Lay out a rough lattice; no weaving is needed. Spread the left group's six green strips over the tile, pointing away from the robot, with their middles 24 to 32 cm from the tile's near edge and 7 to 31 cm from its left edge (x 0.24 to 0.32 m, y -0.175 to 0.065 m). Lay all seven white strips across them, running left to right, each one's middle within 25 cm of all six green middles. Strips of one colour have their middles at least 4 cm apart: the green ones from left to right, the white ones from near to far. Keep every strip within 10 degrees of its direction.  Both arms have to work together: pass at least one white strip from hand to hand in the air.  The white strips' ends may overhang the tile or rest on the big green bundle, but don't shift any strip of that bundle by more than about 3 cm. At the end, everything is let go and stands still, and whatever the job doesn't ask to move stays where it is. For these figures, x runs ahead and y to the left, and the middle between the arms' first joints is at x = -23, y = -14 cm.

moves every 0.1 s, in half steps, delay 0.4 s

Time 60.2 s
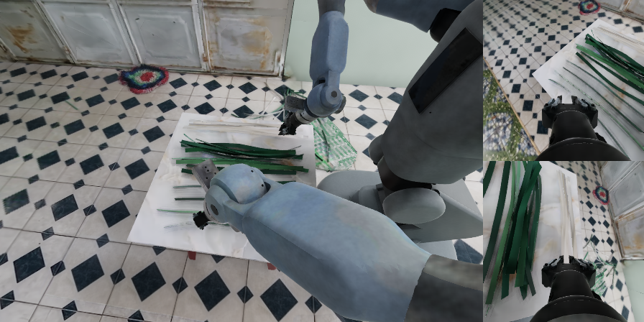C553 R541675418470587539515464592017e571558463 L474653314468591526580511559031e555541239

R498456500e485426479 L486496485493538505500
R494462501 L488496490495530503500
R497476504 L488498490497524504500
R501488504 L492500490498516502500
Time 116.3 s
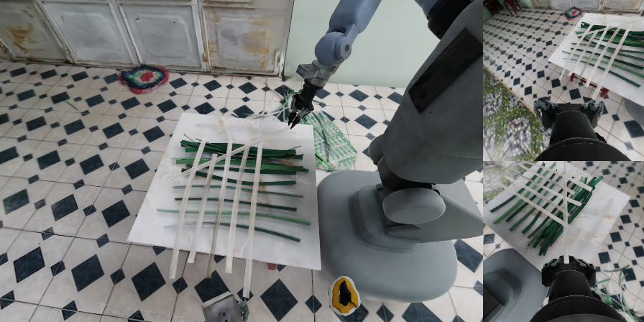C553 R548660411472595485449499586016e612540484 L479644260464586535588519544103e590550214

R466500472504454499490e422452444
R467500470502456498490e422450436
R467500478504456499490
R471504483504462499490
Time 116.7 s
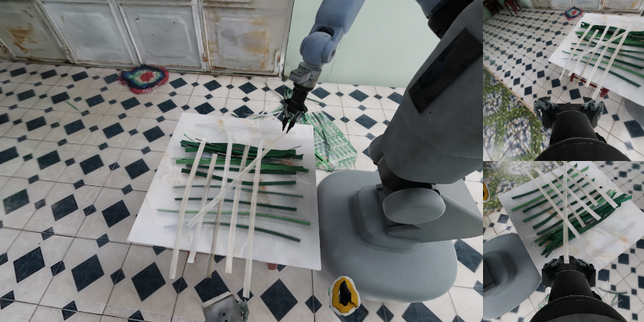C553 R542660405479595477423499564016e598531477 L479644260464586535588519544103e590550214

R473504481502466498490
R479506482500472498490
R478508486502476498490e462492461
R485520491502484498490e467502470
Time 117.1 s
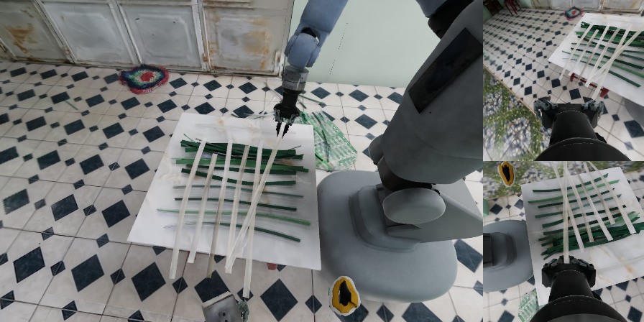C553 R536660398489596474406499535016e584523466 L479644260464586535588519544103e590550214

R490530496502490500490
R500528500
R500518500
R498508502
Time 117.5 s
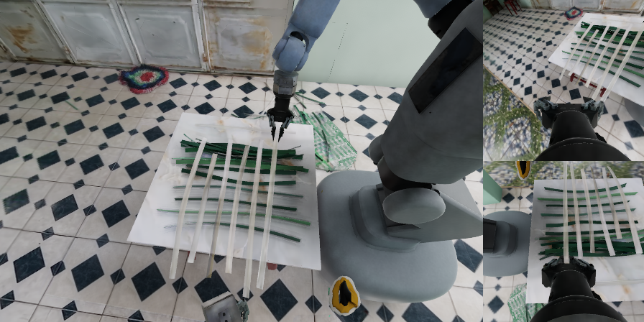C553 R532661394495596473401500516016e576522459 L479644260464586535588519544103e590550214

R498504502
R498502502500500500515
R498502502500500500515
R500500502500500500513
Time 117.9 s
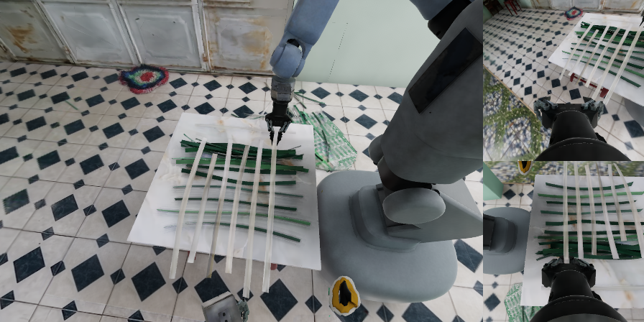C553 R532666394496596473401500513016e573524457 L479644260464586535588519544103e590550214

hold
hold
hold
hold
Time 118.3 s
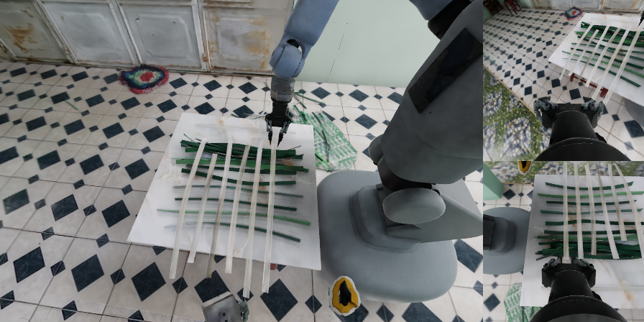C553 R531666394496596473401500513028e573525456 L479644260464586535588519544103e590550214

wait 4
R500488500
R500476500
R493464503500506500500
R491458507500512500500
R478470519498528502500
R469486527497540504500
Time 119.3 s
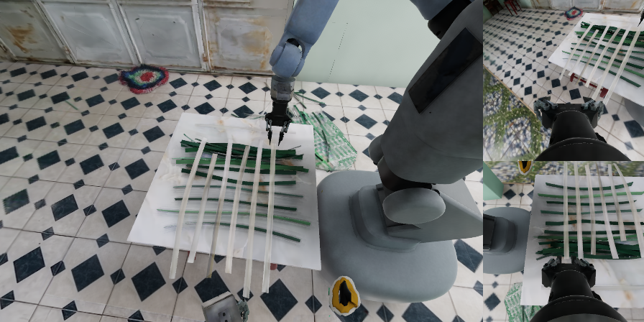C553 R531664394496596473401500512030e574524457 L479644260464586535588519544103e590550214

R461500538497550504500
R457504539497556504500
R456512545498558502500
R456516545498558502500e504516511
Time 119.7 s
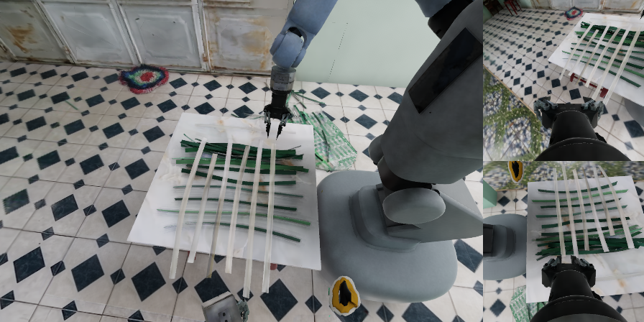C553 R528658397492596474404499527030e578521460 L479644260464586535588519544103e590550214

R453520547497560504500e495512503
R455522549499560504500
R459524550500558502500
R456522545497558504500
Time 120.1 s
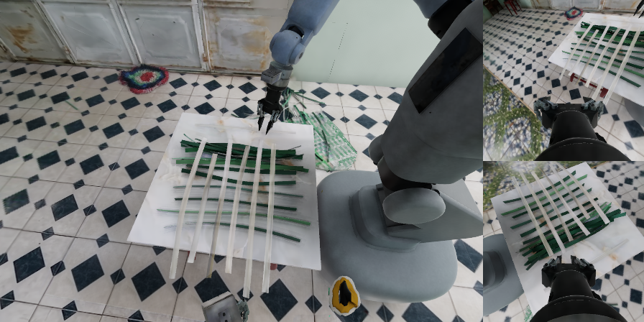C553 R520659405480595478423499563030e582526466 L479644260464586535588519544103e590550214

R453520547497558504500
R457522547498556502500
R461518540498548502500
R464516534500542502500
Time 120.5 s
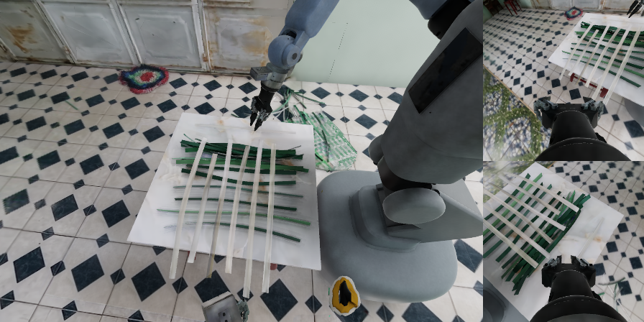C553 R511664415470595488457498590030e581530467 L479644260464586535588519544103e590550214

R471512527500534502500
R476510520500526502500
R485508514500518502500
R491506507500512500500
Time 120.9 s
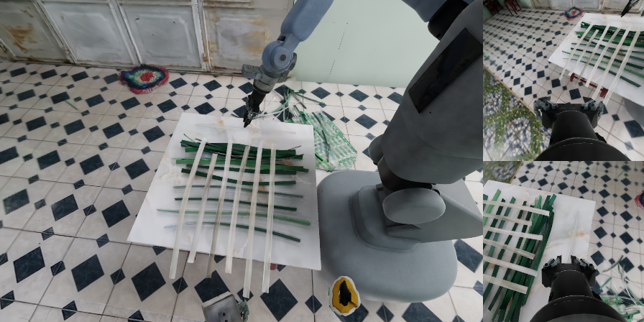C553 R503667424466594499494499600030e579535467 L479644260464586535588519544103e590550214

R497504504
R496500499e503508505
Re505508507
hold
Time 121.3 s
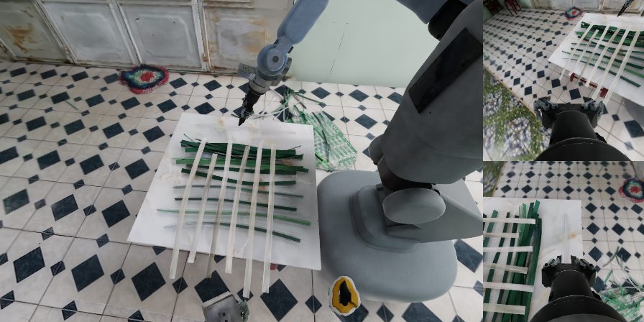C553 R499669428465594504511500599030e577538466 L479644260464586535588519544103e590550214

hold
hold
R502514502
R500526500
